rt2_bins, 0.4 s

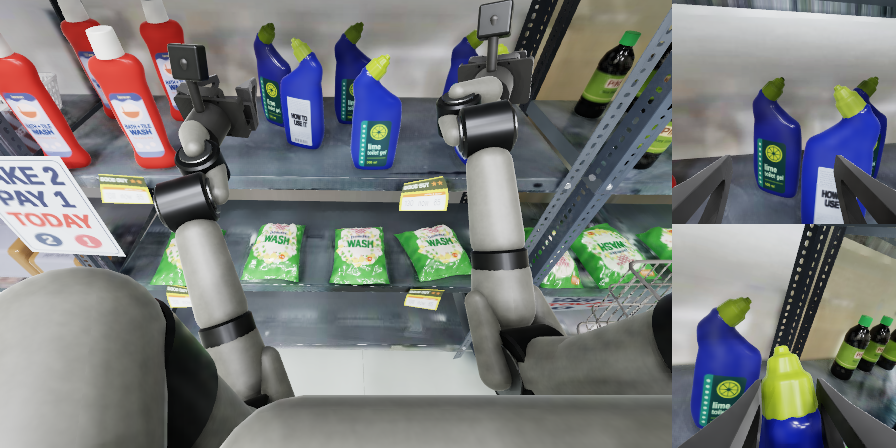R 653 -222 210, 89 -45 4, -44 -85 27, 33. L 617 227 188, 96 -19 18, -20 -98 1, 65. Base. Camera 66 60 419, 70 0 -71, 0 -100 0

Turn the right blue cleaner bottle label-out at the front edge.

0 128 127 123 129 128 112 255 128 128 128 129 128 128 67 128 128 128
